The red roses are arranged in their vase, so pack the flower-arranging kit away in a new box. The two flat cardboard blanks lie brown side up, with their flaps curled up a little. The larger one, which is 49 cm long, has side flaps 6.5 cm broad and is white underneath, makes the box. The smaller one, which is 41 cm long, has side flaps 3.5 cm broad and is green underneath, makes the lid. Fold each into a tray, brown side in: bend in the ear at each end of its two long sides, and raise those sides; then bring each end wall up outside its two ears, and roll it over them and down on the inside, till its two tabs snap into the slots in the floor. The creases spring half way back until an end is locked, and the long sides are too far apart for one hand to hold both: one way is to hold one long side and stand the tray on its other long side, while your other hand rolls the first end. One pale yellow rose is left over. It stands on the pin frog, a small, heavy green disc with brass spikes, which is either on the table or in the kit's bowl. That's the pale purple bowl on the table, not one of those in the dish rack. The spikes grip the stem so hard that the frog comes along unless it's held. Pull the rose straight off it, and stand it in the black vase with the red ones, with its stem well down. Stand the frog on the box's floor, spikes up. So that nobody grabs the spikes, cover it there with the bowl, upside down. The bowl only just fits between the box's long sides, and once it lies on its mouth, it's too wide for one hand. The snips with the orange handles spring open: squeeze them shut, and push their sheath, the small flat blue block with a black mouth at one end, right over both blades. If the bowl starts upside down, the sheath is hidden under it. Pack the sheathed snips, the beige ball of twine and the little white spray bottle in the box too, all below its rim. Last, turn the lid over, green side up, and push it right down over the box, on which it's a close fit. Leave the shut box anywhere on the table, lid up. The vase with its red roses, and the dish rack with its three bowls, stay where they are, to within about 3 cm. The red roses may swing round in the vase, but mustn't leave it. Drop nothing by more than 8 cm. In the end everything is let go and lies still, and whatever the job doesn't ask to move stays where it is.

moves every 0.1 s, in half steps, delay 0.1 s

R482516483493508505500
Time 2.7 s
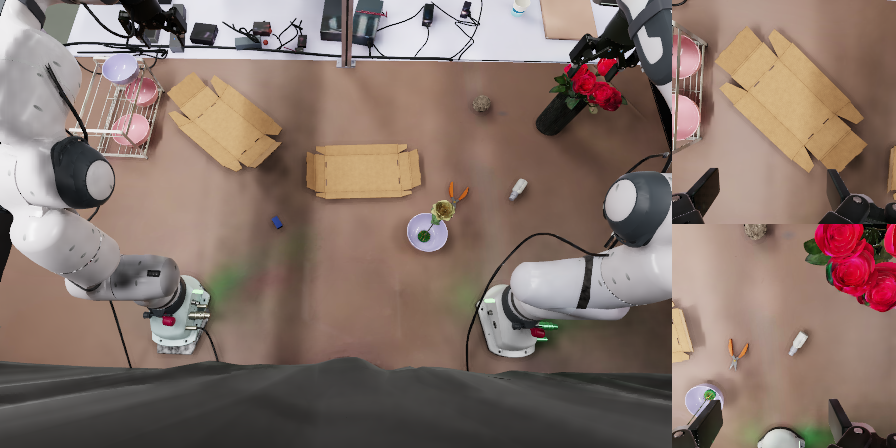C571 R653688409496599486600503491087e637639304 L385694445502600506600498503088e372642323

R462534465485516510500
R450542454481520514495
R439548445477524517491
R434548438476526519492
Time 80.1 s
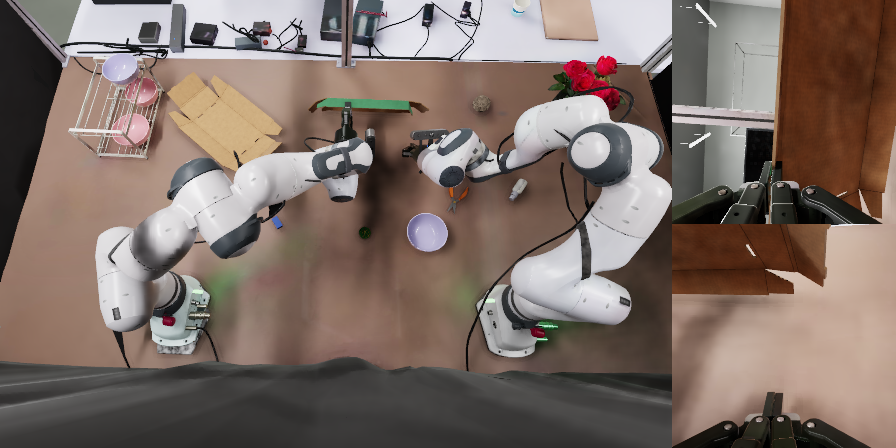C571 R567800430487570570599508511001e641668348 L508758447507507600508599492004e435678321

R492514546 L501492503500500491497
R493506533 L501492503499500493497
R492504527 L501492503499500493497
R493504521 L501494503499500493497
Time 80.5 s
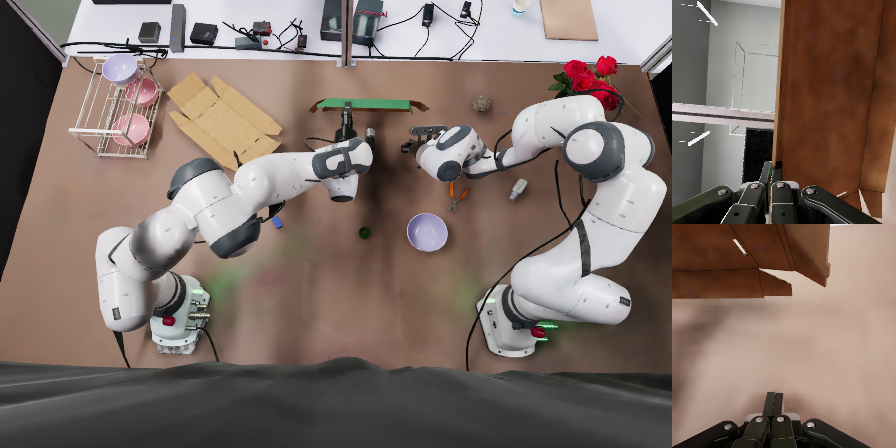C571 R568802437488570571599508510001e642672351 L508758447507507600509599492004e435678321

R493504521 L501496503
R494504515
R492504514
R492506514
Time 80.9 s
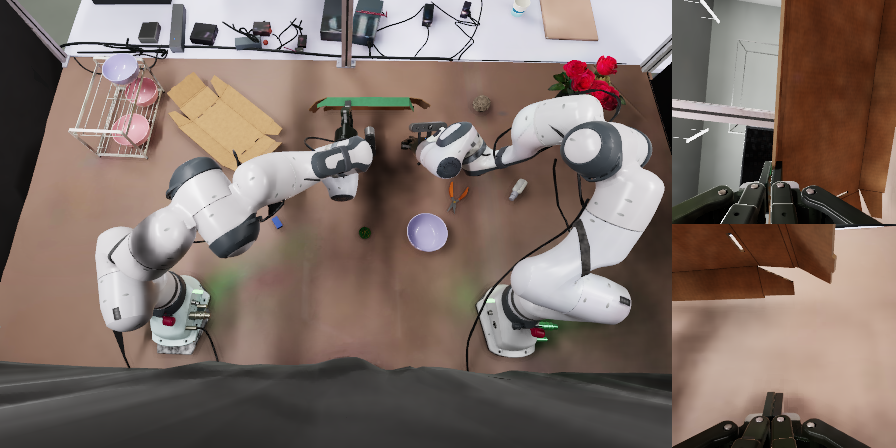C571 R568802440487569571599508510001e642674352 L508757447507507600512599492004e435677321

R493506517
R492506514
R493506508
R492506502
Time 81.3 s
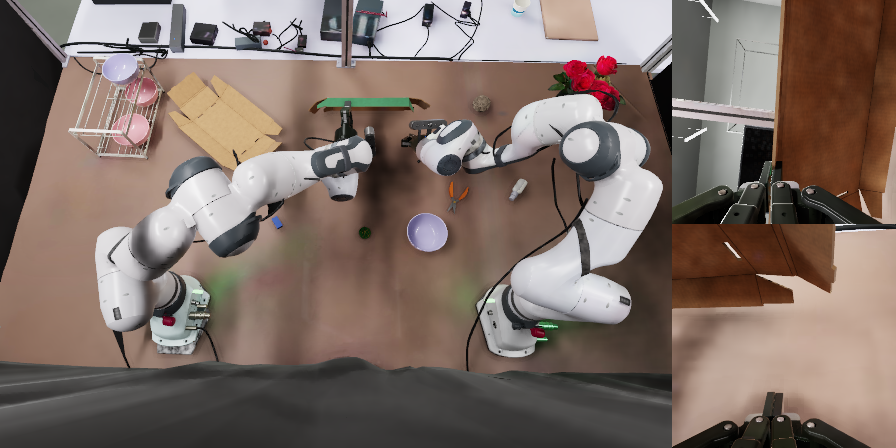C571 R568802442487569571599508511001e642675352 L507757447507508599513599492004e434677322

R492506498
R492504498
R492504498
R494502499
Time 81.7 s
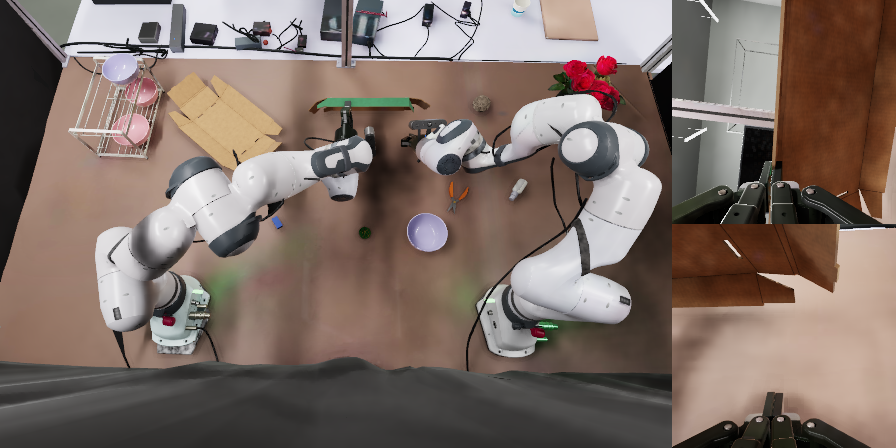C571 R567802442487569571599508511001e642675353 L508757447507508599513599492004e434677322

R497500498
hold
R503496499
R504494500
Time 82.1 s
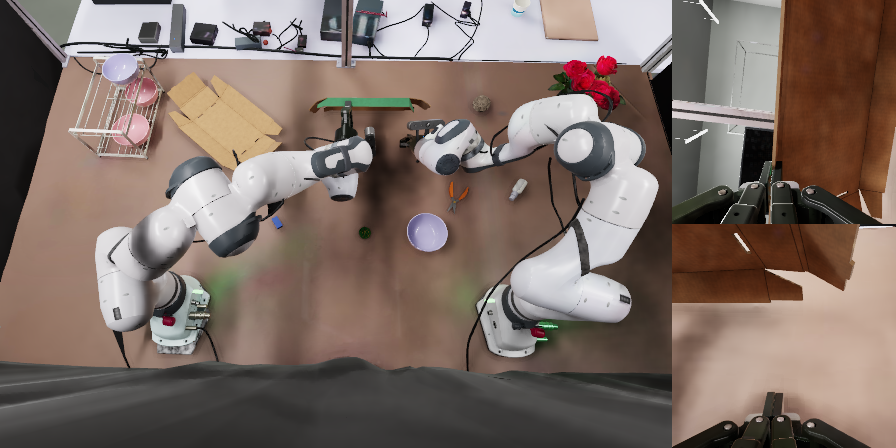C571 R566803442486570570599507513001e640675353 L508757447507507599512599492004e434677322

R504494500
R504494497
R504496497
R504496497
R504496497
R503484470
R501472441
R502468428
R501462411 L496496495488502500497
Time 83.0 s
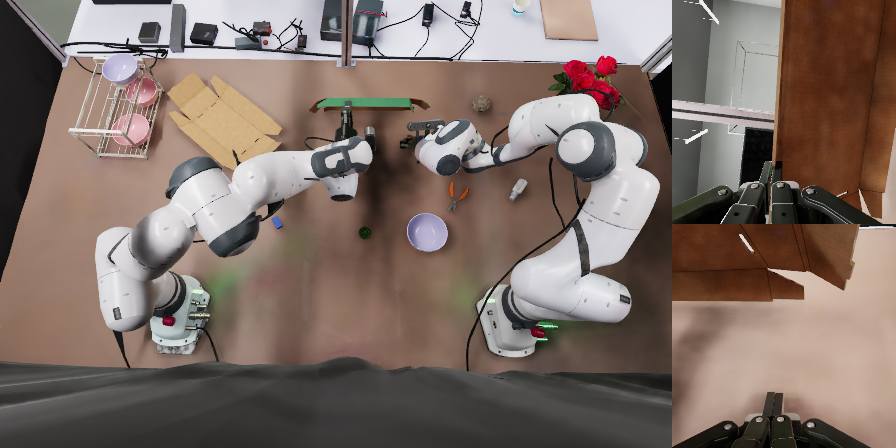C571 R566802440485570570599507514001e640673352 L508757447507507599512599492004e434677322

R507458405 L491494491477504501497
R512462413502506501498 L489494487472506500497
R516472438503506499498 L479492481462506502497
R518482464503508499498 L472492477457506503497
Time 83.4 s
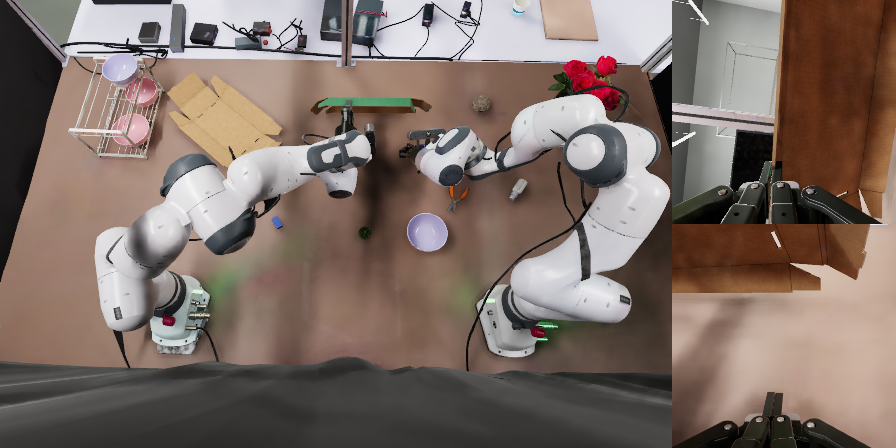C571 R564798428484570569599508515001e638666346 L508756447510514598513598485004e432674323

R516490484503508499498 L468494471450504504497
R511494492502506501498 L466494467445504504497
R509496496502506501498 L468494466445504504497
R506496497501506503498 L469494465446506502497
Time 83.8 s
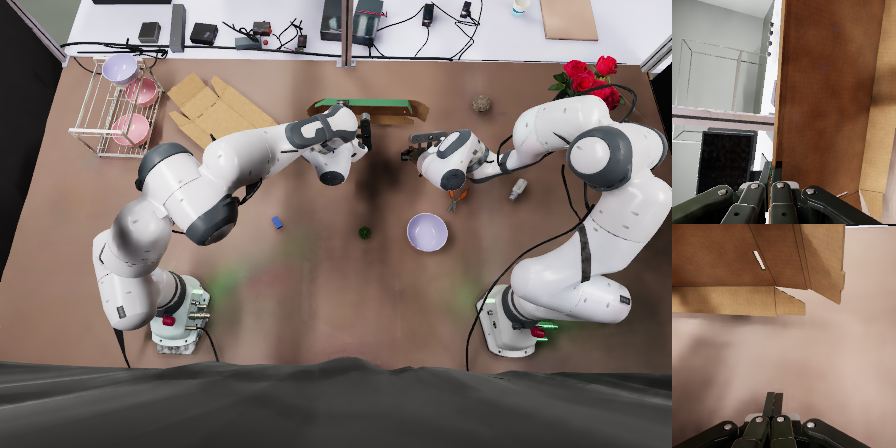C571 R565796425485570570599507514001e638663344 L505754445513536592511592463004e424666325

R505496496 L479510472462504502497
R502498497 L489526478477502501497
L497538489488500500497
L506546497495498502497
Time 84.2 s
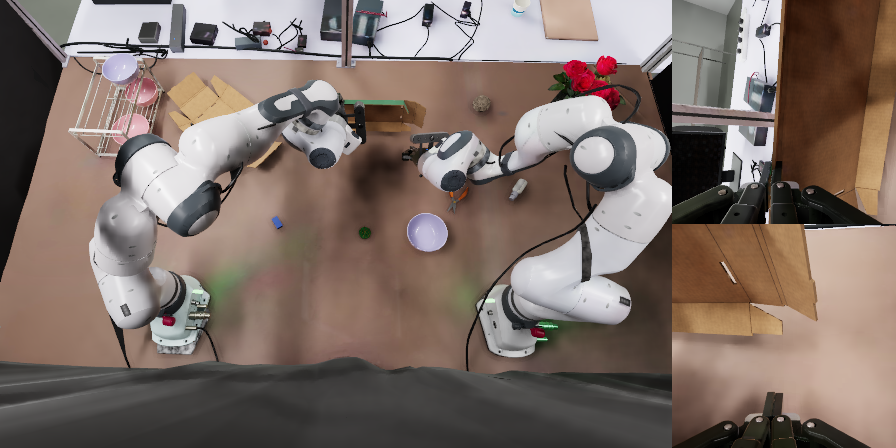C571 R566796425486570570599507512001e639663343 L502753444515550585510585448004e417661327

L510544510500498500497
L511540522503498499497
L515538531510496499497
L515538538515496497497
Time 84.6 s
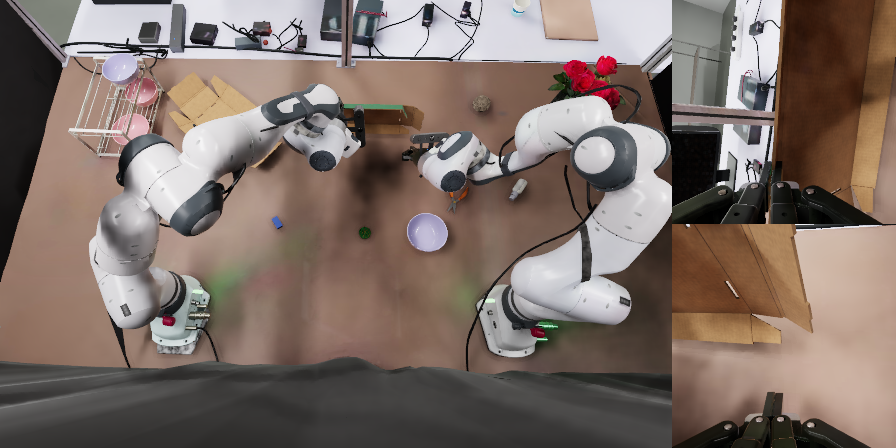C571 R566796425486570570599508512001e639663343 L502756443514551585509585448004e418662327

L515544538520496497497
L515548534520496497497
L515544527517496498497
L514540519522494498497
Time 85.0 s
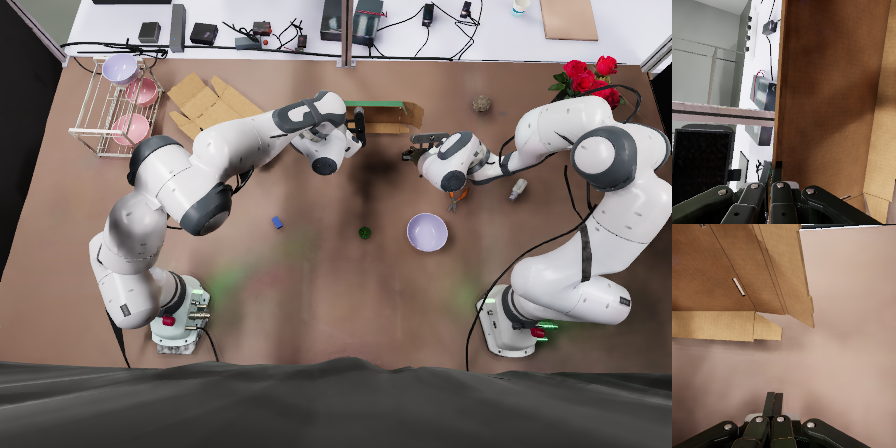C571 R566796425486570570599508512001e639663343 L502759448513543589511589456004e422666328

L514536517526494499497
L513534514529494498497
L512538511536494497497
L512540511540494497497
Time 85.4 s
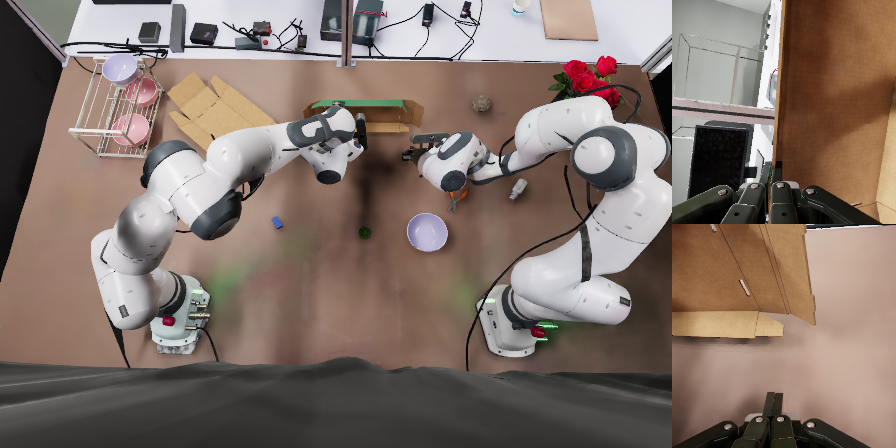C571 R566796425486570570599508512001e639663343 L502761449511531594513594468004e426670327

L511538509533496498497
L512534507521498500497
L511526509509500500497
L508518511
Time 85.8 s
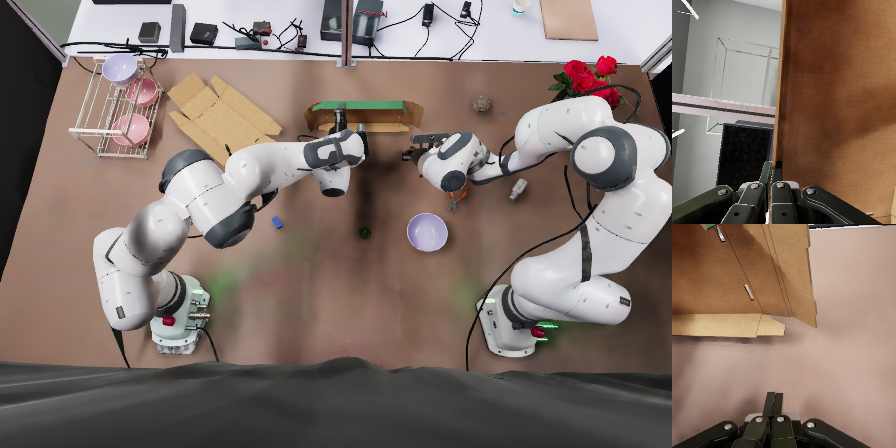C571 R566796425486570570599508512001e639663343 L503764449509516598514597483004e431676326

L504516509
L505516507
L506516506
L508516502
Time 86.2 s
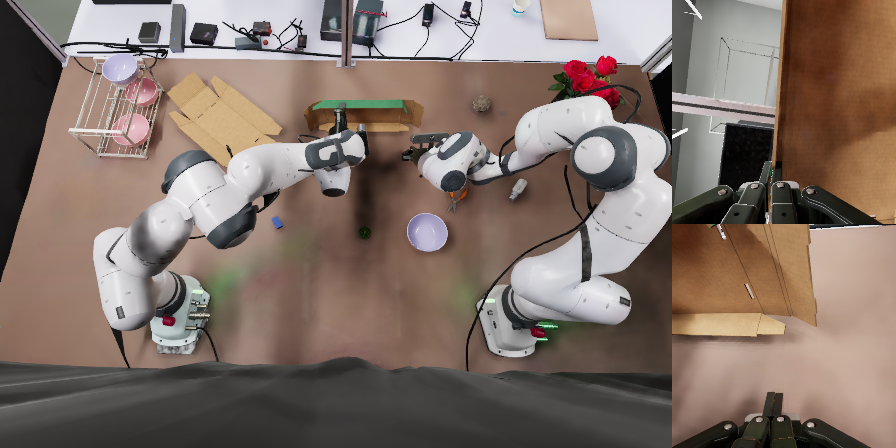C571 R566796425486570570599508512001e639663343 L503764450509515598514598484004e432677326

L505516498
L505514496
L501512494
L501512494
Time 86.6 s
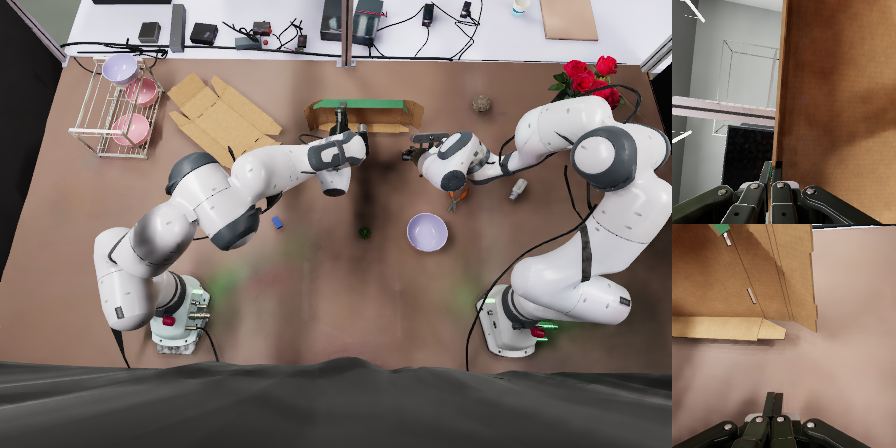C571 R566796425486570570599508512001e639663343 L504764451509514599513598485004e433679325

L501512494
L499510493
L498510495
L498510495
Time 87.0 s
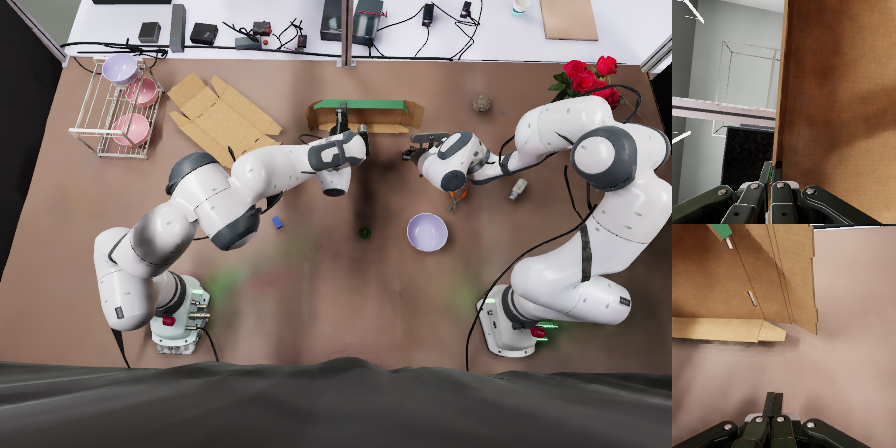C571 R566796425486570570599508512001e639663344 L504765451510514599513598485004e434679325

L498510495
L498510495
L498510495
L498510495
L498510495
R495514518 L497508501
R488528534 L495504509496498495496
R483540550 L494502515497498494496
R478552559 L493498521497498494496
R482546545 L494500519497498494496
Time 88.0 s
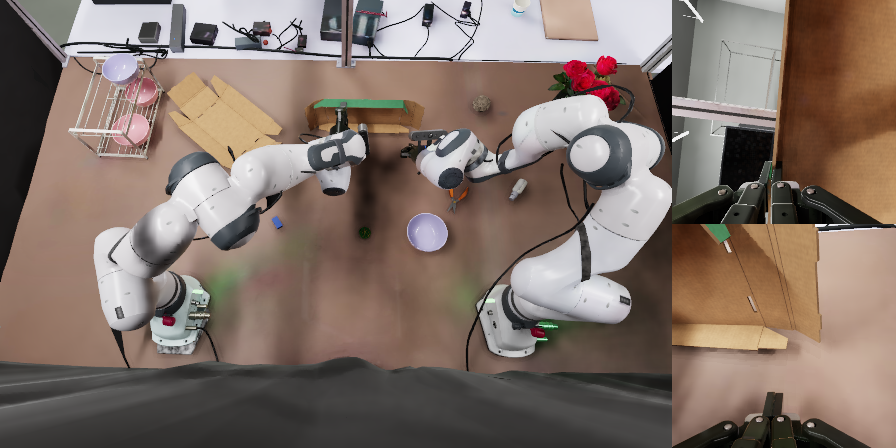C571 R565797429486569571599508511001e639665346 L504764452510515598514598484004e433679326

R488540546 L494498519498498495496
R495530545 L494498519
R499520547 L496498519
R499512534 L496498516499500497496
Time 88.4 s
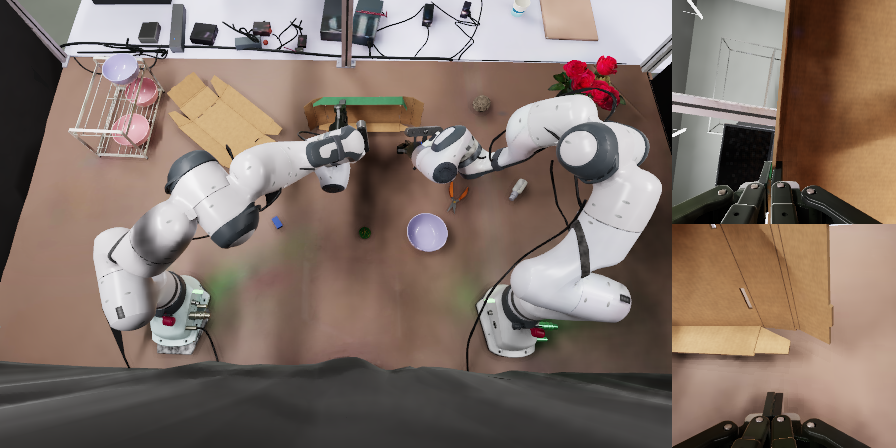C571 R563802436487569571599508511001e639672351 L503764454510515598516597483004e433679327

R498510529 L497498514
R498510524 L497498510
R499510522 L498498508
R500510516 L499498506
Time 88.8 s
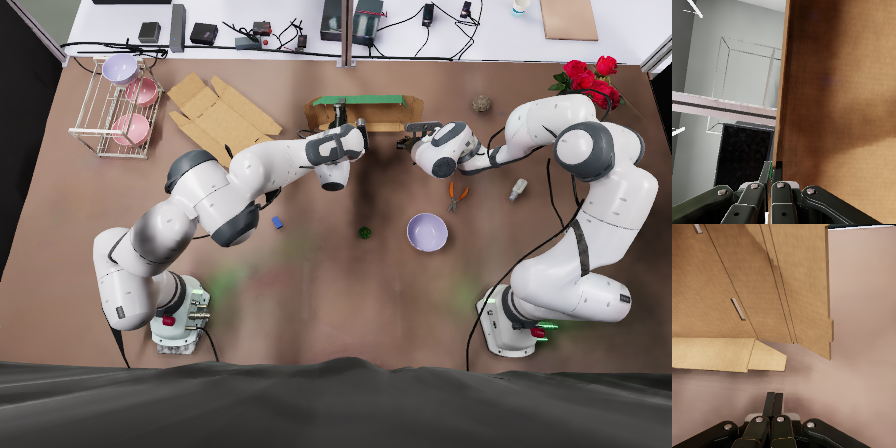C571 R563802440487569571599508511001e639674352 L503764455510516598517597483004e433679327

R500510516 L499498506
R500510516 L499500506
R499510518 L500500504
R500510516
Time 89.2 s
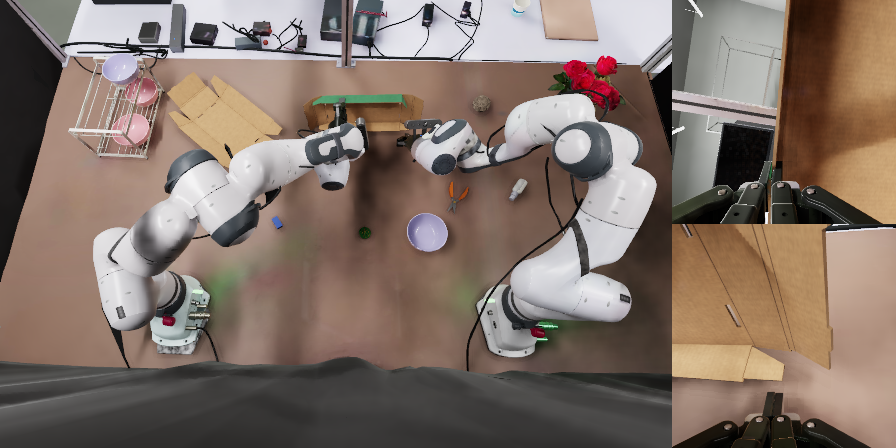C571 R564802443487569571599508511001e639675353 L503764455509516598518597483004e433679327

R499510511
R499510506
R499510502
R500510500
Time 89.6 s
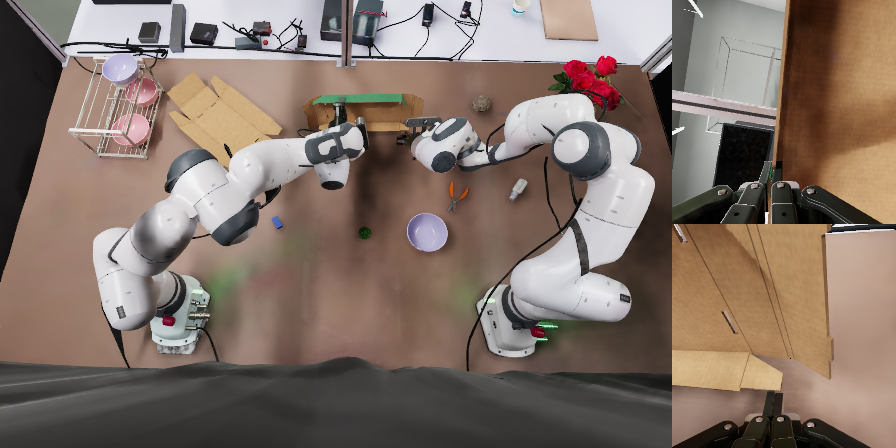C571 R564802445487569571599508511001e639676354 L503764456510516598518597483004e433679328

R500510500
R500508500
R499506502
hold
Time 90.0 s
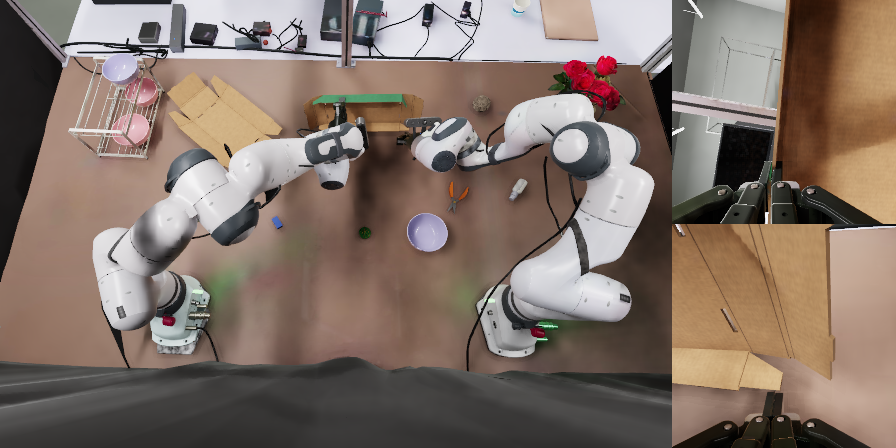C571 R564803445486570570599508512001e639677354 L503764456510516598517597483004e432679328

hold
hold
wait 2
R501486503
R501474510
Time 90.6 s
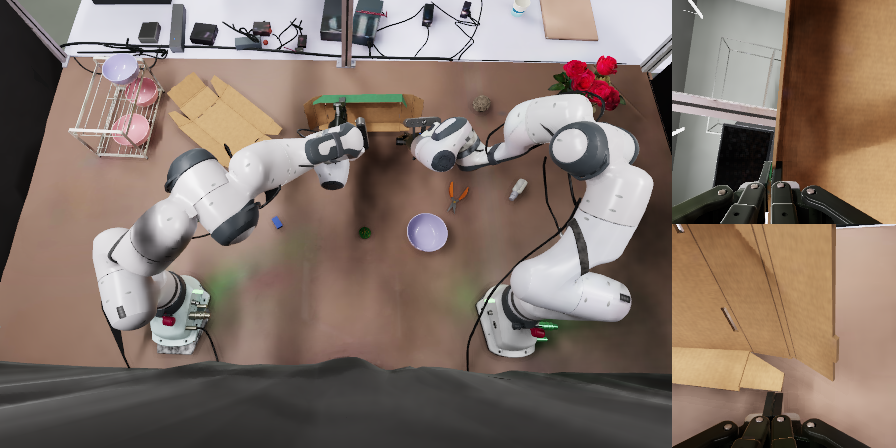C571 R563804445486570570599508512001e639678354 L503764456510516598517597483004e433679328

R500464512
R499454513
R497448510
R495442509
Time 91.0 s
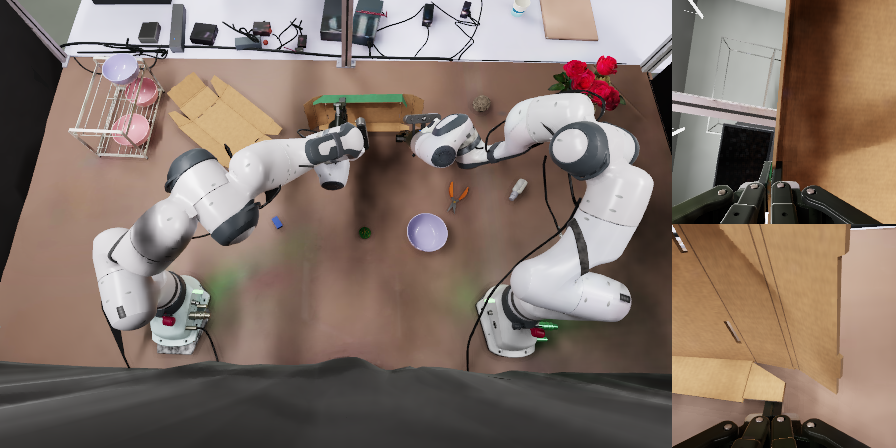C571 R563801447486571569599508512001e639677354 L503764456510515598517597483004e433679328

R489440508
R483442506
R475452504
R468460500
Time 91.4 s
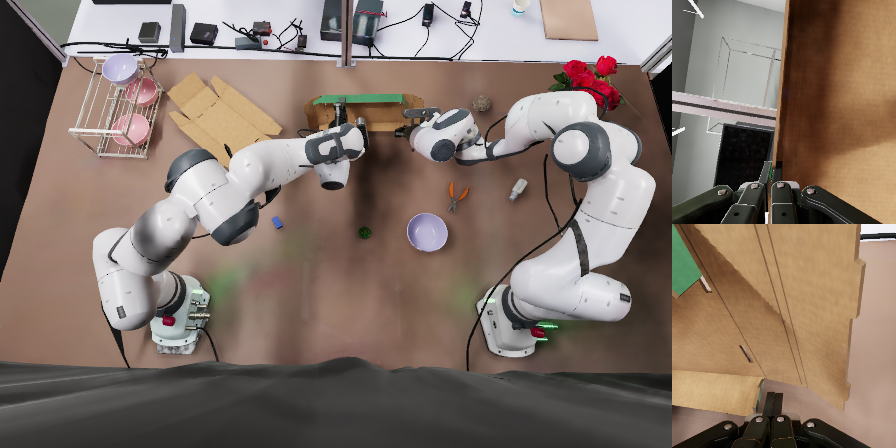C571 R561796448486571569599508512001e637675353 L503764456510515598517597483004e433679328

R476472498
R488480498
R513472473505500496498 L502504501501500507496
R533464450504502493498 L506510501502500513496
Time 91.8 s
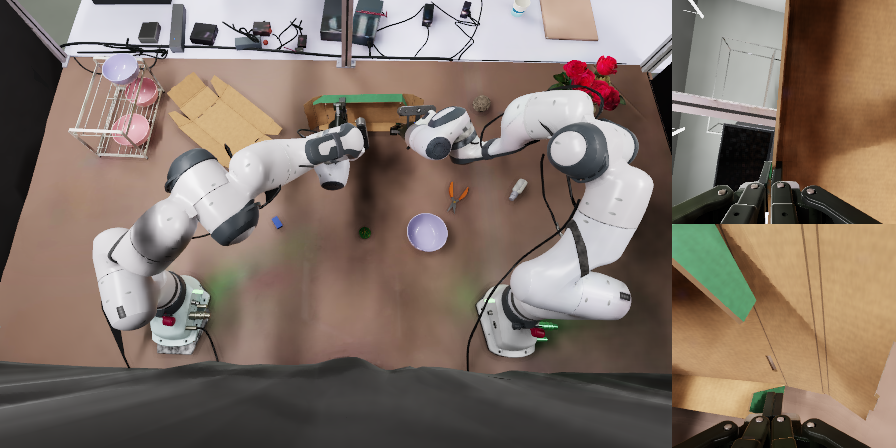C571 R556793448485571569599509512001e635673352 L503764456510515598517597483004e433680328

R540460440505502491498 L508512502501498514496
R550444427509504491498 L510514506504498518496
R555434426511506492498 L511516509504496518497
R558430429514506492498 L509516512504496518497
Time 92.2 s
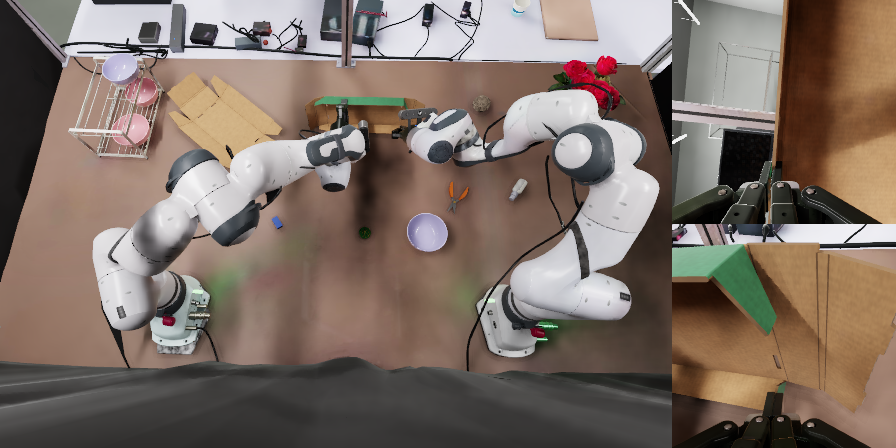C571 R558791443486571569599507514001e635669349 L505765454511516598511598483004e433680328

R552442444513506493498 L504512514504494514496
R548448451513506493498 L500512516503494511496
R544456458513504493498 L497510517503494511497
R540460461512504495498 L497510514501494510497
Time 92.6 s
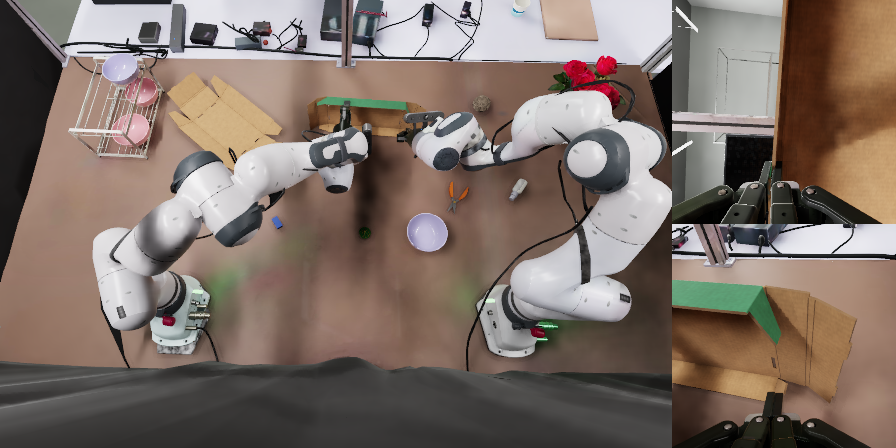C571 R561784436488569571599504512001e635660342 L507766454511515598506599485004e434683328

R538462464512504495498 L497510514501494510497
R535464469512504495498 L498510512500494512497
R534466473512504495498 L498512512500494512497
R533468475511504497498 L498512512501494510497
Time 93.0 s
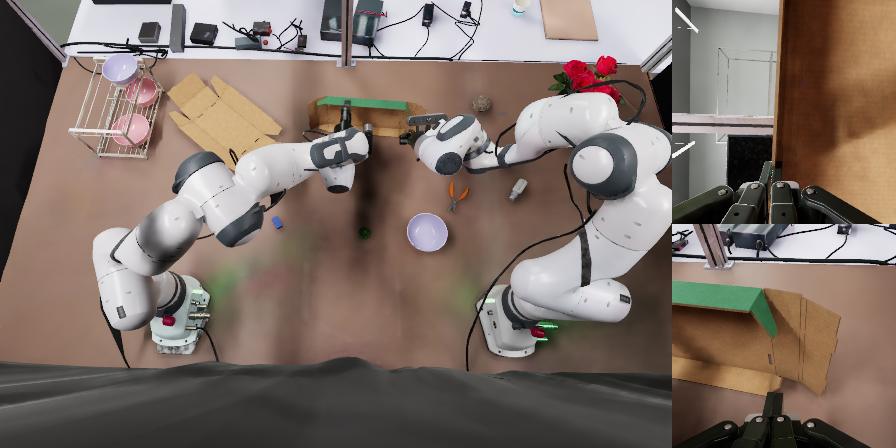C571 R563781433490568572599502512001e635657338 L507767455510514599503599486004e435683328

R533468475511504497498 L500512512501494510497
R533468475511504497498 L500514512501496510497
R531472478511504497498 L501512510500496509497
R529476482510504499498 L500512509500496509497
